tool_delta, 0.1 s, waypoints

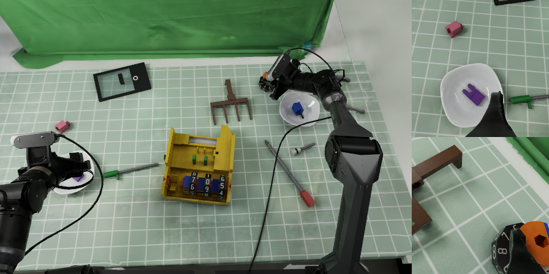R 213 812 615, -52 64 57, 54 -28 79, 29. L -327 664 266, -7 76 64, 99 0 12, 52. Camera 860, 0 90 44, 100 0 0

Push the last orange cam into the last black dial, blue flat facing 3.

R505493502499499500471 L500500500499500499501
